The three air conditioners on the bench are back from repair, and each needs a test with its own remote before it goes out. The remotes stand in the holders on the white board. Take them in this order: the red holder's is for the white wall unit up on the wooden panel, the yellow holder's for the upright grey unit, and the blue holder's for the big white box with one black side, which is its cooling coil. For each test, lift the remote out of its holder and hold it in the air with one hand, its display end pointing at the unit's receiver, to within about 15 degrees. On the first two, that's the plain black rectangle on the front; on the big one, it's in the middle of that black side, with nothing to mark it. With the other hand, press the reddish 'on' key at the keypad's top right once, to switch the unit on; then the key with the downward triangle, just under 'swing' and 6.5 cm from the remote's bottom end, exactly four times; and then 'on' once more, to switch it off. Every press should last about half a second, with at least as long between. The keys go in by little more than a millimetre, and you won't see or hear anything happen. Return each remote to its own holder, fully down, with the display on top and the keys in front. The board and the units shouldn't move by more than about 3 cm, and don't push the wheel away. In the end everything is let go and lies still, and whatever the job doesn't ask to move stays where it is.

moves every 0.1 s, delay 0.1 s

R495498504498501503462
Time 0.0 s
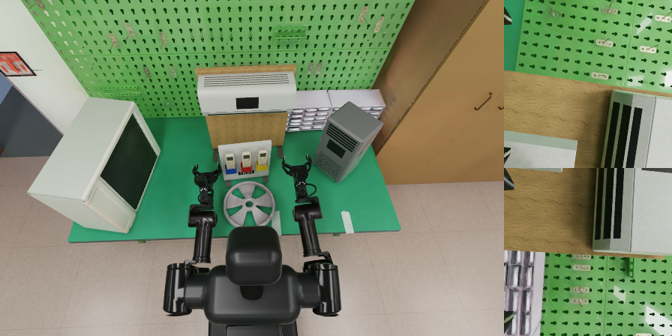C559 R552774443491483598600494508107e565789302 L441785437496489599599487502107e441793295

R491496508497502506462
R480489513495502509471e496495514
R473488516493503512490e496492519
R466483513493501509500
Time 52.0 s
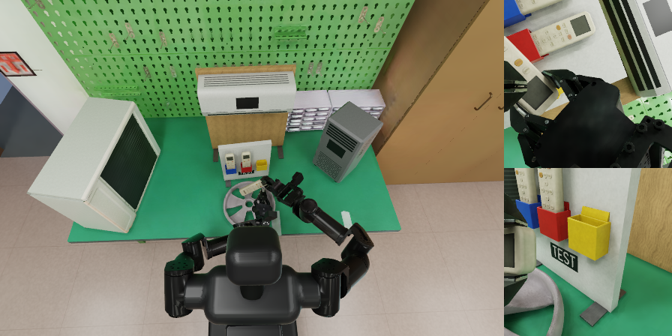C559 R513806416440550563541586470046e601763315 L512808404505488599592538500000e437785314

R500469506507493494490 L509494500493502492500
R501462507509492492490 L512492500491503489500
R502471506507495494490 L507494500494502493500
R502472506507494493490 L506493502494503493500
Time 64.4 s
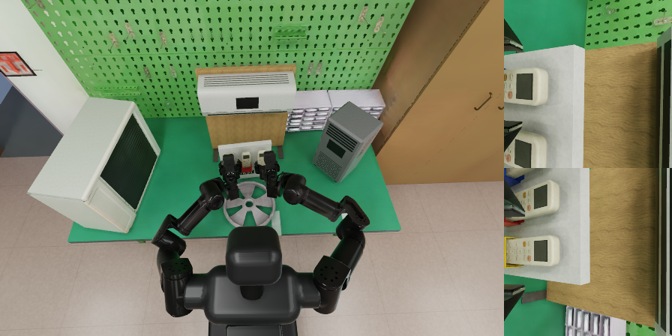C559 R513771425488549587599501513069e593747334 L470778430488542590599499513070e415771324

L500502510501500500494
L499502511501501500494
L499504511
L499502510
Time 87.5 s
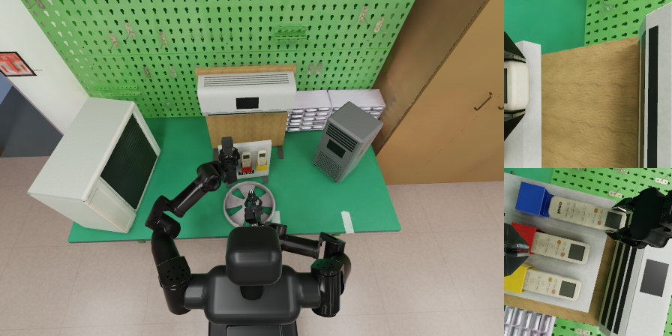C559 R497794397488488598597477509000e582778313 L469765438490551586599500511046e412752336

L499507501
L500508500
L500507500
L499507500
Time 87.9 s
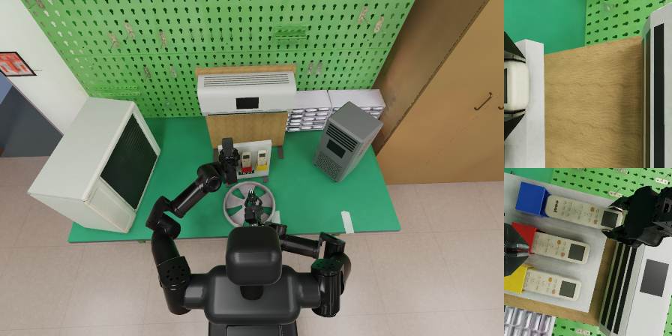C559 R497794397488488598597477509000e582778313 L469768438490551586599501511046e412753336

L499507500
L499507500
L499508500
L499508500
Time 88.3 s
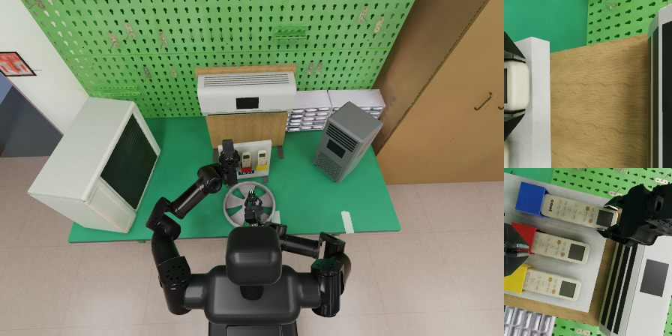C559 R497794397488488598597477509000e582778313 L469771438490550586599501511046e413754335

L499508500
L499507500
L499507500
L499507500
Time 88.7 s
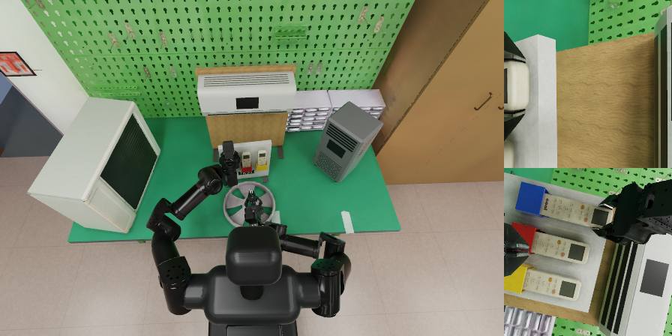C559 R497794397488488598597477509000e582778313 L469773438490551586599501511046e413755335

L498508500
L498508500
L498507500
L499507501
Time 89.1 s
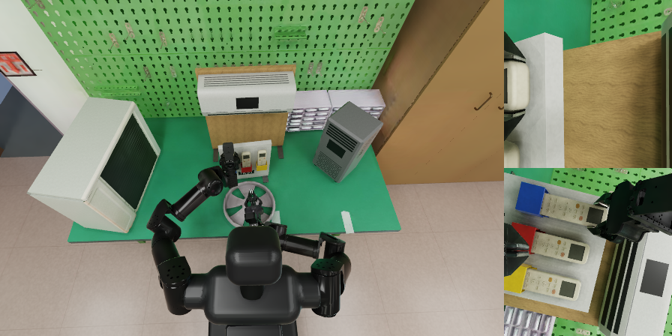C559 R497794397488488598597477509000e582778313 L469776438490551586599501511046e413756334

L499508501
L499507500
L500506500
L500506500
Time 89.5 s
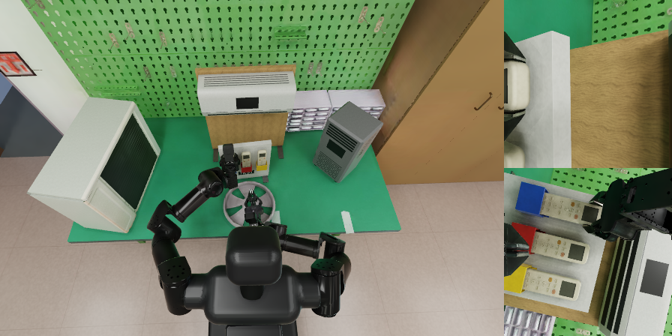C559 R497794397488488598597477509000e582778313 L469779438490551586599501511046e413757334

L500505500
L500504500
L500502500
L500503500
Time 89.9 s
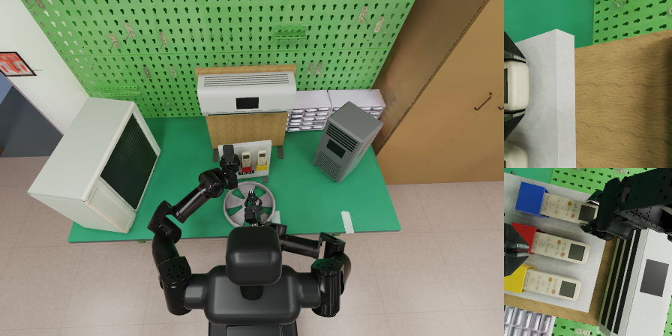C559 R497794397488488598597477509000e582778313 L469780438489551586599501511046e413758333

L500502500
L500502500
L500502500
L500503500
L500503500
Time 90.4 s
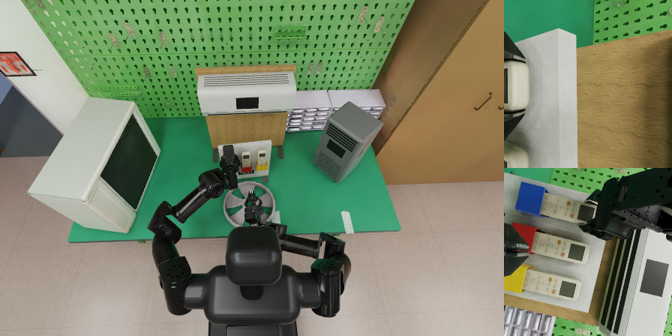C559 R497794397488488598597477509000e582778313 L469780438489550586599501512046e413758333

L500503500
L500503499
L500503499
L500500500
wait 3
L500500500500500500525
L500500500500500500525
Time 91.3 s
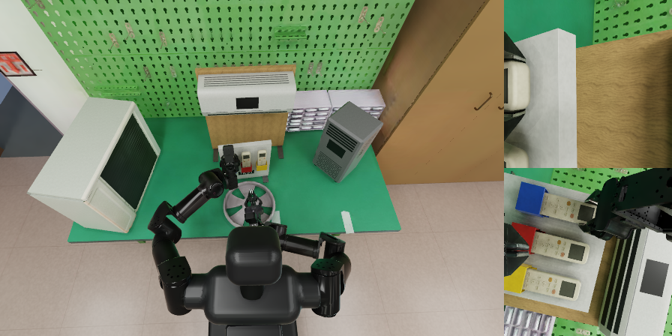C559 R497794397488488598597477509000e582778313 L469780439489550586599501512047e413758333

L500500500500500500522
L500500500500500500507
hold
hold
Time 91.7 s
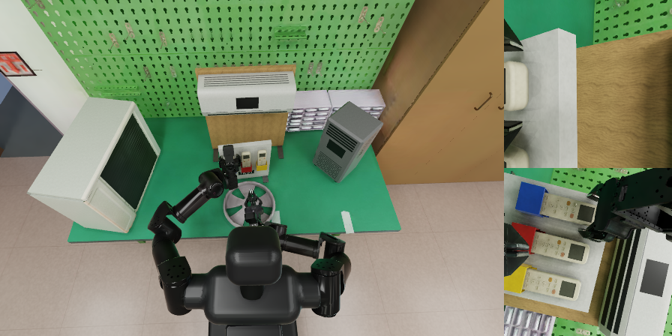C559 R497794397488488598597477509000e582778313 L469781438489550586599501512070e413758333

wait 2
R500500500500500500540 L501495491
R500500500500500500540 L502490483
R500500500500500500540 L502486477
R500500500500500500540 L501486476
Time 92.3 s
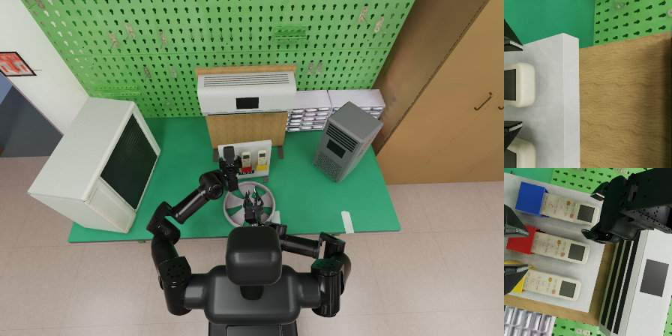C559 R497794397488488598597477509040e582778313 L470777433489551586599501512070e411758332

R500500500500500500540 L501488479
R500500500500500500540 L501491484
R500500500500500500538 L501493487500500500538
R500500500500500500524 L500494489500500500538
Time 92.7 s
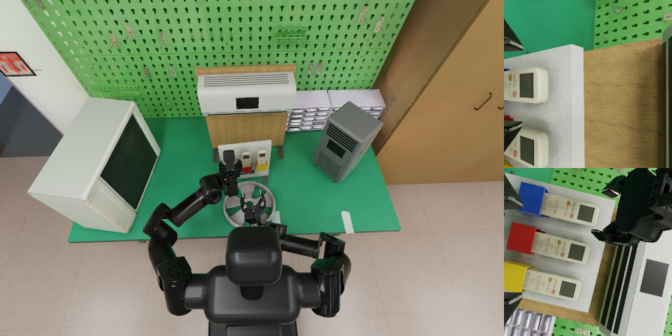C559 R497794397488488598597477509095e582778313 L471773426490550586599501512080e408759330

R500500500500500500511 L500495491500500500527
L500495492500500500509
Re499503495 L500496493
Re499504495 L499496494
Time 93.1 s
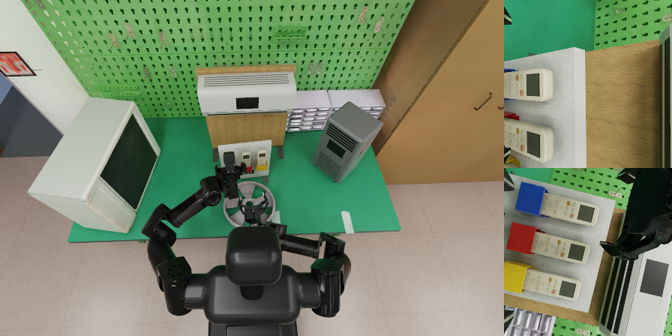C559 R497794397487488598597477509107e582778313 L471771423490551586599501511107e408759330

L499497494
L499497494
L499498496
hold
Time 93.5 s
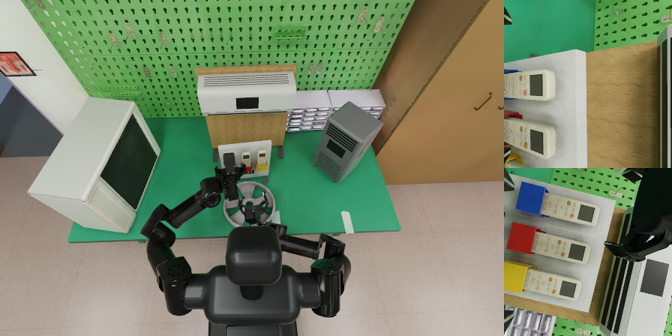C559 R497794397488488598597477509107e582779312 L472770420490550586599501511107e407759329

hold
hold
hold
hold
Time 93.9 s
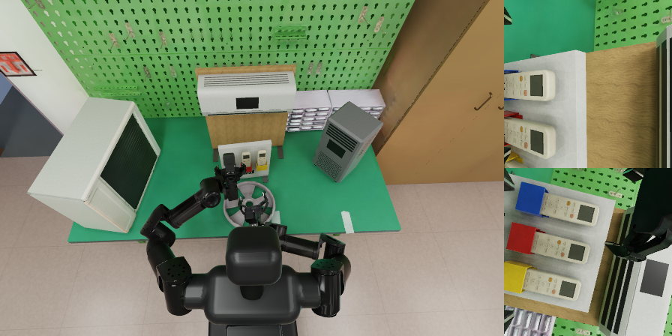C559 R497794397488488598597477509107e582779312 L471770420490550586599501511107e407759329

hold
hold
hold
hold
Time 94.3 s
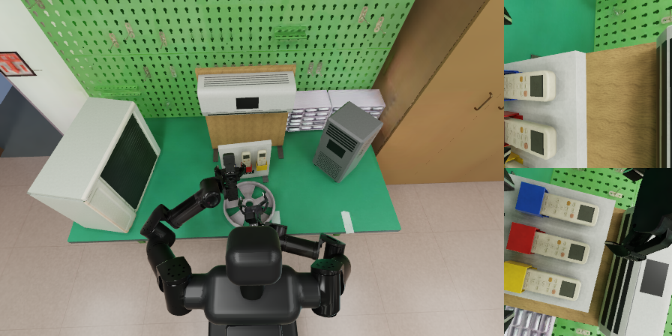C559 R497794397488488598597477509107e582779312 L471770420490551586599501511107e407759329

hold
hold
hold
hold
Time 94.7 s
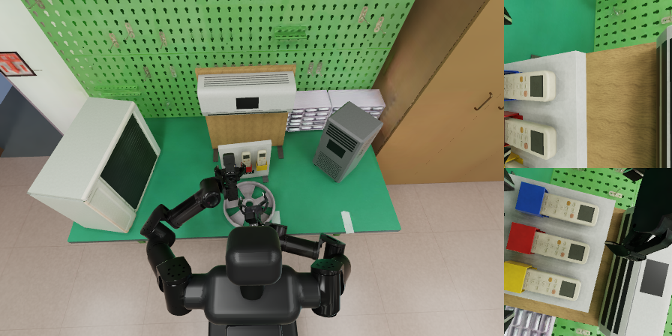C559 R497794397488488598597477509107e582779312 L471770420490551586599501511107e407759329

done
